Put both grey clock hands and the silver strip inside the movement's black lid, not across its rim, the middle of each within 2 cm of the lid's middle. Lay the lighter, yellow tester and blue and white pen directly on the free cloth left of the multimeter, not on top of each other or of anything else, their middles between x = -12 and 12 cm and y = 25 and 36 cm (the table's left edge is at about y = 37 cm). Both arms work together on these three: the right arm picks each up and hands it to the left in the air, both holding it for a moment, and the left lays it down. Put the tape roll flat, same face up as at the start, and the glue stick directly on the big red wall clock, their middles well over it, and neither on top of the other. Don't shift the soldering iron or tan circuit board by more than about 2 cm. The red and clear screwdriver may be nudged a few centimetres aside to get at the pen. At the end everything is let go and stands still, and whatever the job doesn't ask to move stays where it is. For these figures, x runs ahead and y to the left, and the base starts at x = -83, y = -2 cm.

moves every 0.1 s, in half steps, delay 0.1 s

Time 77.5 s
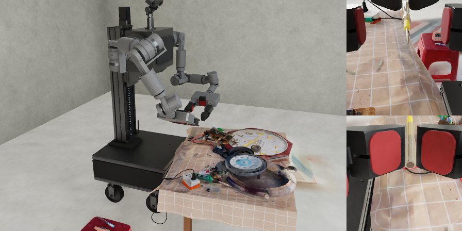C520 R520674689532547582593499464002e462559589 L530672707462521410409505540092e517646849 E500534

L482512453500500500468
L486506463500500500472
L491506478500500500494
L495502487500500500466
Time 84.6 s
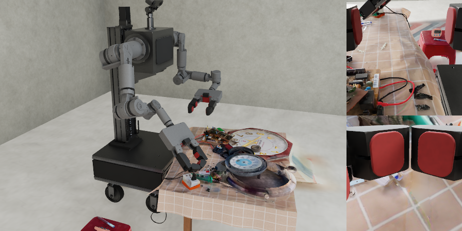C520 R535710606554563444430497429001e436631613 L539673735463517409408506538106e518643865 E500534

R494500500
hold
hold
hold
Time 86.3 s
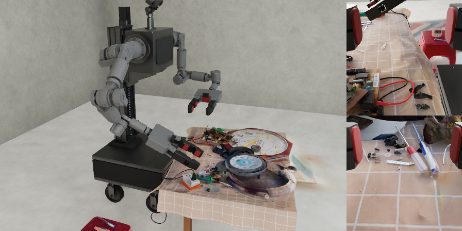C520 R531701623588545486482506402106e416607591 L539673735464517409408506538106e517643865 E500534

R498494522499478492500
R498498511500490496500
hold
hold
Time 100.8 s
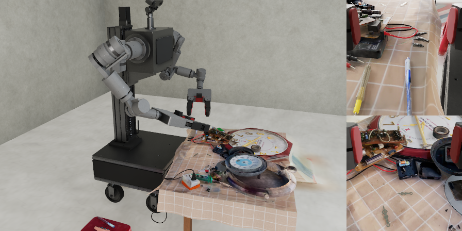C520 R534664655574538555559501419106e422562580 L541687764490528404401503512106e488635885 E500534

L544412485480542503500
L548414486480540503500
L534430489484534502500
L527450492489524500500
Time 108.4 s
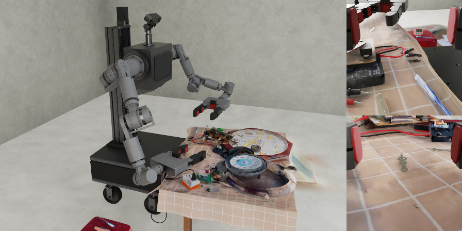C520 R530711663564507576577500436106e446639595 L549688756450508414414505550106e542653865 E500534

R499516503
R499508503
R498504501
R498504501
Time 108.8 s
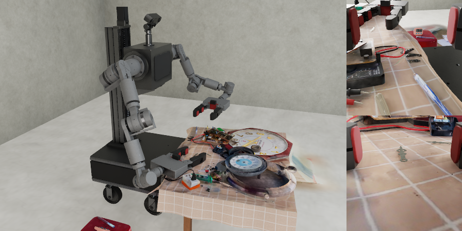C520 R530713663564506576576500435106e446644600 L549688756450508414414505550106e542653865 E500534

R499504503500500500460
R501504502500500500460
R500504500501500502460
R498502501501500502460
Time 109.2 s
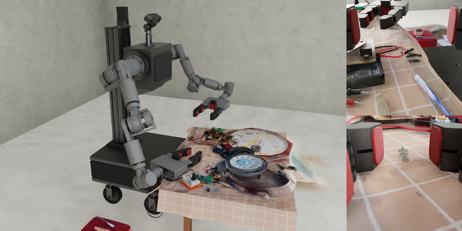C520 R530713664564505576577500436036e447645600 L549688756450508414414505550106e542653865 E500534

R500500500500500500491 B500500500
R500500500
R497498503
hold
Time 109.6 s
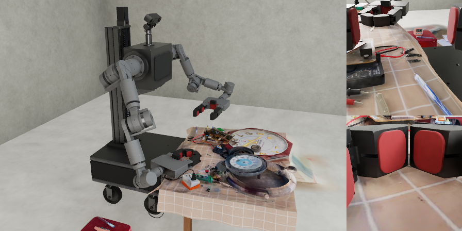C520 R530713665564505576576500436002e447644600 L549688756450508414414505550106e542653865 E500534

hold
hold
hold
R499480498
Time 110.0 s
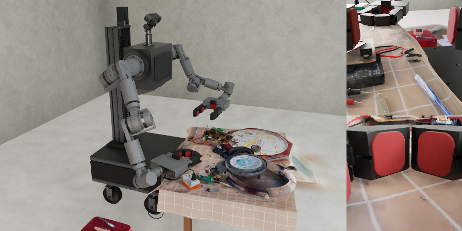C520 R530713665564505576576500436001e446643599 L549688756450508414414505550106e542653865 E500534

R501460497
R504458494
R502460495
R500476496
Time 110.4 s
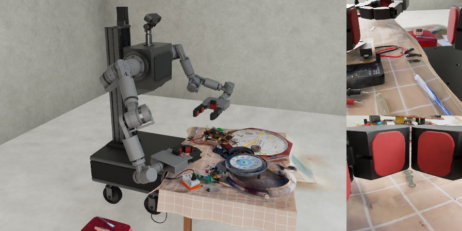C520 R530706665564505577577501436001e445636592 L549688756450508414414505550106e542653865 E500534

R500496496
hold
hold
hold
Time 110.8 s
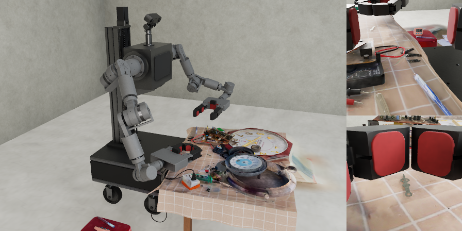C520 R530703664564505576576500435001e445633591 L549688756450508414414505550106e542653865 E500534

hold
R496516495502496499540
R490534491502494499540
R492534497500496500540
R496524506503498501540
R499522503502500499540
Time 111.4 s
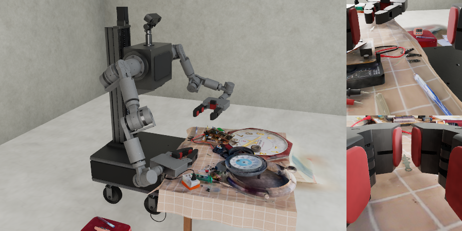C520 R528711662562506578578500437055e447641597 L549688756450508414414505550106e542653865 E500534

R499518503502500499533
R500512504501500502537e504518520
R500506504501500502508e501502502
R499504498
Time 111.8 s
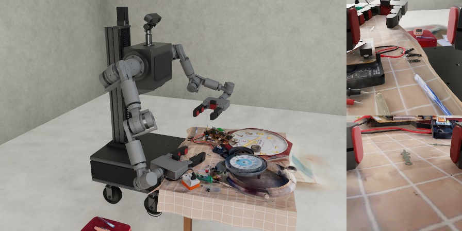C520 R529712663562504578578499437106e448647604 L549688756450508414414505550106e542653865 E500534

R498504501
R500504500501500502460
R501504502503500501460
R500502500501500502460e503512514
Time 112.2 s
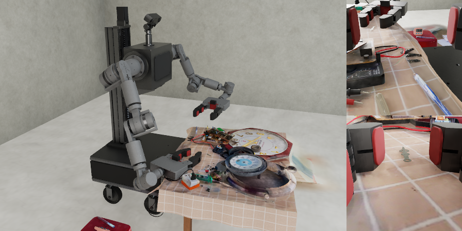C520 R529713662563504578578499437060e448649606 L549688756450508414414505550106e542653865 E500534

R497500503503500501460e501502502
R500500500501500502484
R502500499503500501486e502498493
hold
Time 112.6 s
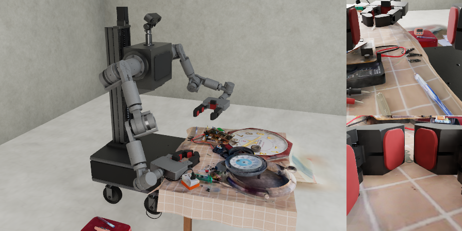C520 R529713662563504578578499437003e449650608 L549688756451508413413504550106e542653865 E500534

hold
R500484500
R500470500
R500458494
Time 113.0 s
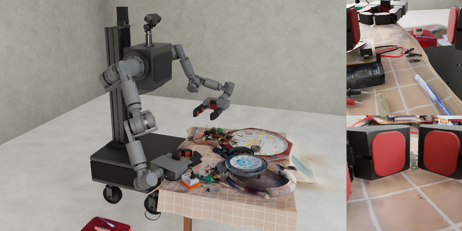C520 R529712664562503578578500438002e448648604 L549688756450508414414505550106e542654865 E500534

R500448496
R501468497e481456462
R501496491e486488491
R496506495
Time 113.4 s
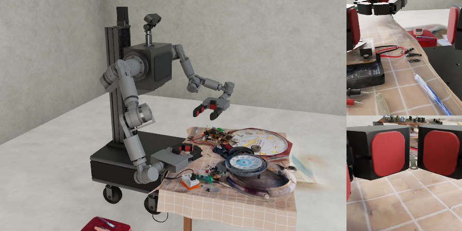C520 R529703663562503578578500438002e446635592 L549688756450508414414505550106e542654865 E500534

R497504499
R497504499
R497504499
R499502498
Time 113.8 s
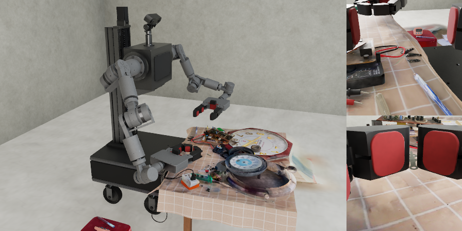C520 R529704663562504578578500438002e445635592 L549688756450508414414505550106e542654865 E500534

hold
hold
hold
R511500500498512505507
R522500500495524510500
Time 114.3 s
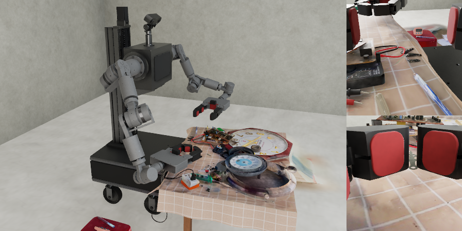C520 R529704663564505577577501436002e444634591 L549688756450508414414505550106e542654865 E500534

R534500493495536515500
R547504488492546518500
R548502492492548518500
R546506491493548520500
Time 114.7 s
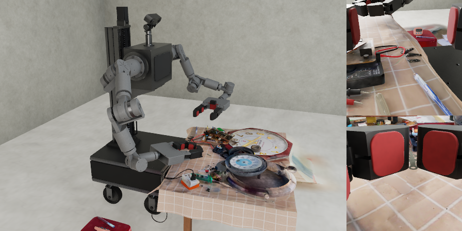C520 R536703664581515557557505418002e433624583 L549688756450508414414505550106e542654865 E500534

R545504493495548521500
R543506494495548521500
R549508498495548521500
R555514494495550521500
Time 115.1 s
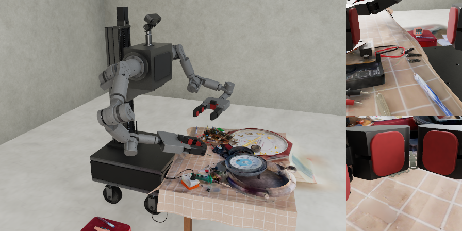C520 R547702662593528524524505403002e424631587 L549688756450508414414505550106e542654865 E500534

R558518501498550522500
R563520501498550522500
R558514510497546520500e602604662
R556508510498542518500e606570671
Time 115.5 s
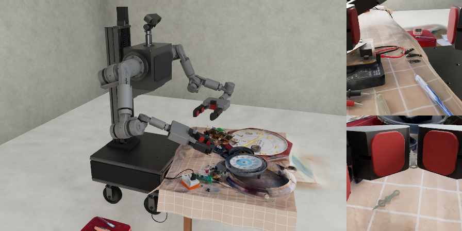C520 R561704661590541488486502401002e434655610 L549688755450508414414505551106e542654865 E500534

R551508514497526510500
R547508522500510504500
R547510520
R545514523
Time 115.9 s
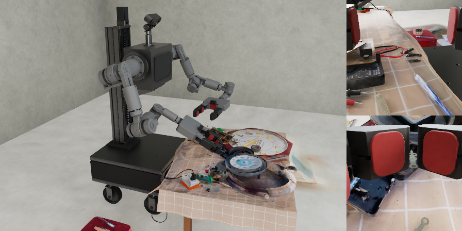C520 R570705665585547475471500404002e448663632 L549688755450508414414505550106e542654865 E500534

R537512513
R528508506
R524510501
R523510500
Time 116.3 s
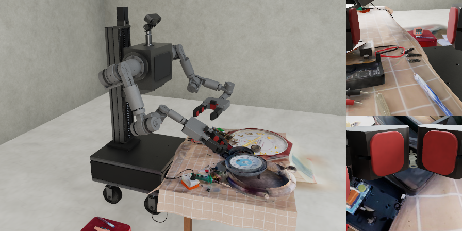C520 R579708666584547473471498404002e453663636 L549688756450508414414505550106e542654865 E500534

R513504499
R500498500
R463472510500500500540
R430444519500500500540
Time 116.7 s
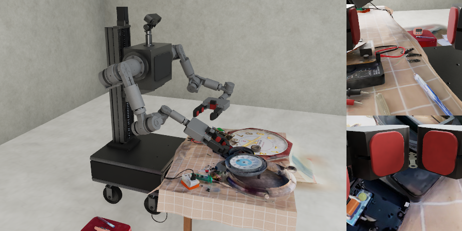C520 R580707666584547473471499404015e454662637 L549688756450508414414505550106e542654865 E500534

R436448518500500500540e494504502
R455460511500500500540e503500503
R474472506500500500540
R488484502500500500526
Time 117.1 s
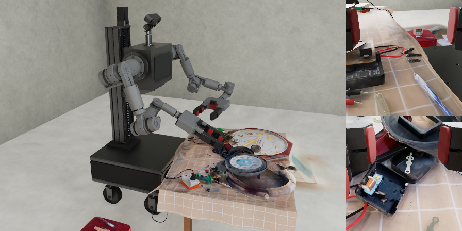C520 R569697670584547474471499404090e452663637 L549688756450508414414505550106e542654865 E500534

R494492502500500500511
hold
hold
hold
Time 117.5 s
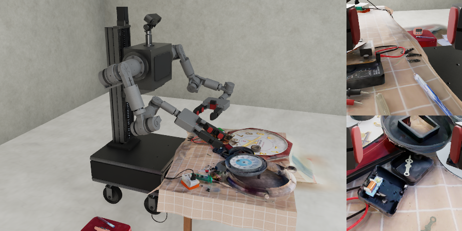C520 R568696670584547474470499404106e452663638 L549688756450508414414505550106e542654865 E500534

hold
R485504499496502491500
R471506498493506483500
R454506498492508473500
R442508499489508466500
R441502502488508464500
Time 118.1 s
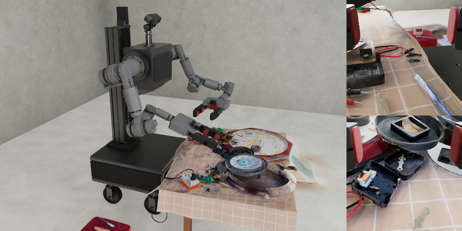C520 R561697669589532467466499406106e445666640 L549688756450508414414505550106e542654865 E500534

R439508502488508464500
R454504503491506471500
R467500504494504479500
R484502502496504491500
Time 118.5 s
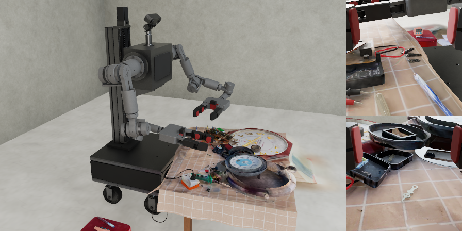C520 R549699670592509462462500408106e436669648 L549688756450508414414505550106e542654865 E500534

R494500502
hold
hold
hold
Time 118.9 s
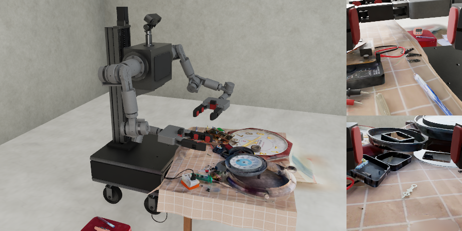C520 R548700670592506460460501408106e435670651 L549688756450508414414505550106e542654865 E500534

R512500491504496509500
R521498483505494519500
R531496475506492532500
R536502467507492540500
R542500464510490543500
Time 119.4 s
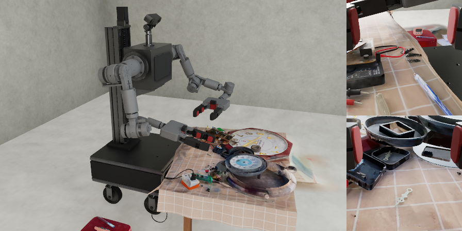C520 R552698666590524464464498407106e439668640 L549688756450508414414505550106e542654865 E500534

R542500464511490545500
R540502465508490544500
R540500470510490541500
R534506476507492529500
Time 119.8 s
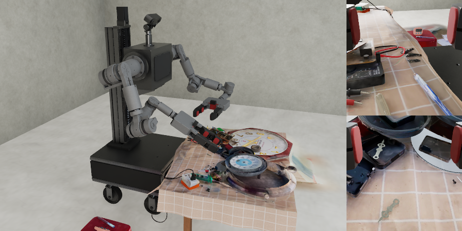C520 R562699659580554474473494404106e449662629 L549688756450508414414505550106e542654865 E500534

R527512485505496519500
R526520490502498510500e500506511
R529524493e478520521
R516514498
